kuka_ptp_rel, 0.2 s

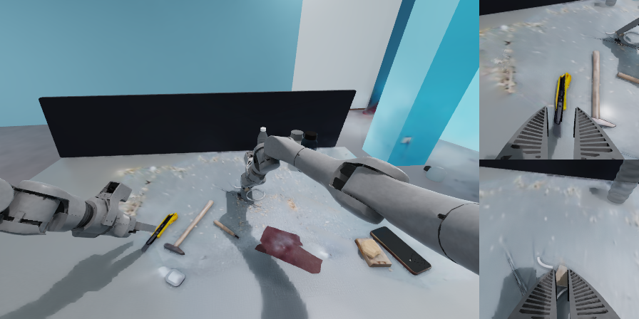R joints -10 -7 -56 -46 68 -51 -23, 613 -17 19, 55 16 -82, 28 -96 0, 21. L joints 99 70 -28 -127 -93 62 23, 324 335 92, 55 -15 -82, -26 -96 -1, 50. Base. Camera -119 25 607, 86 -1 -51, -2 -100 -1

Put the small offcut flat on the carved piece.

R: PTP_REL {A1 0.18, A2 0.22, A3 0.00, A4 0.25, A5 -0.04, A6 -0.02, A7 0.15}
R: GRIP(15.2)
L: GRIP(50.0)
